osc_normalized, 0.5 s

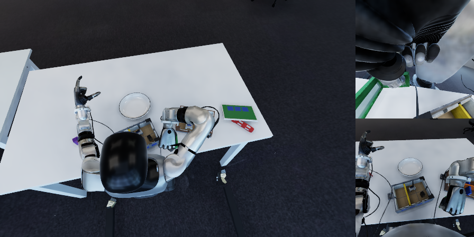R 148 -113 80, 3 23 -97, 100 -4 3, 7, tips -9 -87 129, -10 -106 128, 0 -81 80, 14 -82 76, 29 -85 72. L 463 228 197, 71 -70 -3, 63 62 46, 88, tips -18 37 135, -21 148 127, 0 80 79, 14 84 74, 31 84 74. Camera -142 -125 831, 50 -6 -87, -14 -99 0

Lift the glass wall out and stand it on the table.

[0.034, -0.024, -0.110, -0.452, 0.062, 0.044, 1.00, 0.000, 0.000, 0.000, 0.000, 0.000, 0.000, 0.000, 0.000, 0.000, 0.000, 0.000, 0.000, 0.000, 0.000, 0.000, 0.000, 0.000, 0.000, 0.000, 0.000, 0.000, -1.00, 0.000, 0.000, 0.000, 0.000, 0.000, 0.000, 0.000, 0.000, 0.000, 0.000, 0.000, 0.000, 0.000, 0.000, 0.000]
